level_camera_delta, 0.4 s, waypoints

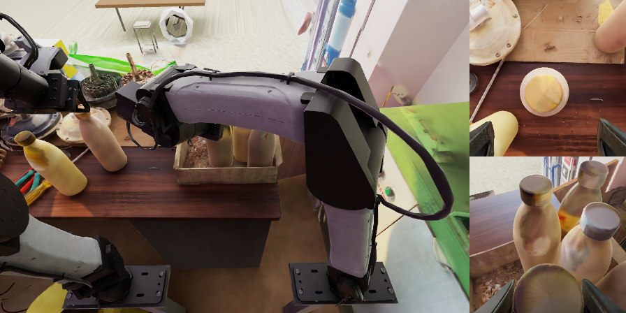R -49 361 417, 36 50 79, 92 -3 -40, 45. L -375 328 404, 0 87 49, 100 -1 2, 73. Camera 568, -1 78 62, 100 2 0

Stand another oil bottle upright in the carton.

R501497500500500500455 L500500500500500500501
